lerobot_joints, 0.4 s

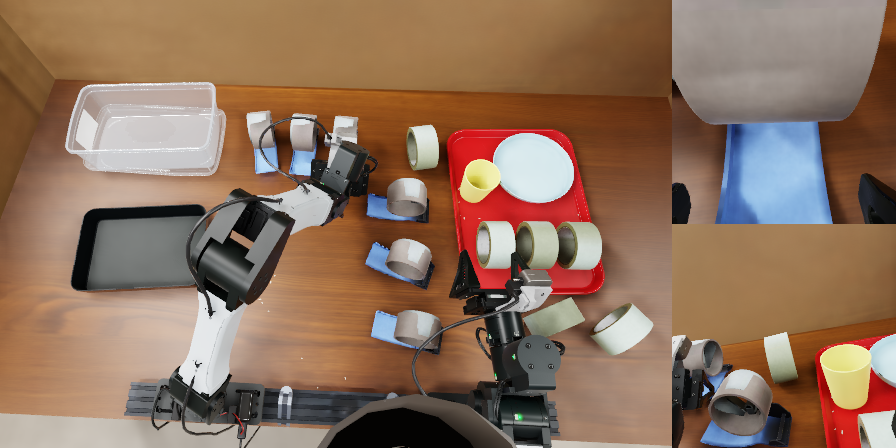R joints -1 0 1 -1 -5 12, 244 -234 210, 100 9 -2, 8 -97 -22, 93. L joints -28 130 80 3 -19 -17, 508 26 34, 72 -4 -69, -6 -100 0, 79. Camera 0 13 908, 39 2 -92, 5 -100 0
{"right_j1.pos": -1.0, "right_j2.pos": 0.0, "right_j3.pos": 0.8, "right_j4.pos": -1.1, "right_j5.pos": -5.3, "right_j6.pos": 12.5, "right_grip.pos": 100, "left_j1.pos": -28.0, "left_j2.pos": 129.7, "left_j3.pos": 79.6, "left_j4.pos": 3.4, "left_j5.pos": -18.7, "left_j6.pos": -17.3, "left_grip.pos": 85}

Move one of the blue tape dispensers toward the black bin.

{"right_j1.pos": -1.0, "right_j2.pos": 0.0, "right_j3.pos": 0.8, "right_j4.pos": -1.1, "right_j5.pos": -5.3, "right_j6.pos": 12.5, "right_grip.pos": 100, "left_j1.pos": -27.7, "left_j2.pos": 131.8, "left_j3.pos": 79.8, "left_j4.pos": 4.4, "left_j5.pos": -17.9, "left_j6.pos": -17.1, "left_grip.pos": 84}
